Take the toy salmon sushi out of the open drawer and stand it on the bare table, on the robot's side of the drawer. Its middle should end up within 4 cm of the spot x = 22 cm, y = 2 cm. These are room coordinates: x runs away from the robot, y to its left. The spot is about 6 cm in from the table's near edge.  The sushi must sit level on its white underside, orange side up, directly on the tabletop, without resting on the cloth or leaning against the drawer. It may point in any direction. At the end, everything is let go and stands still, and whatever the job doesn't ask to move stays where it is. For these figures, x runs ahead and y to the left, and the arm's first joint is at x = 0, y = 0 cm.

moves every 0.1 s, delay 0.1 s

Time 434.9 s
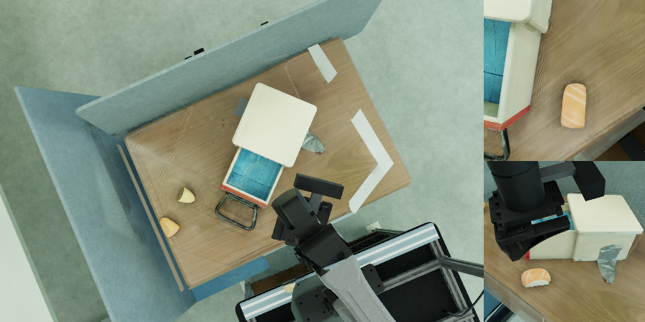C585 R521799240495596528596512476050

done
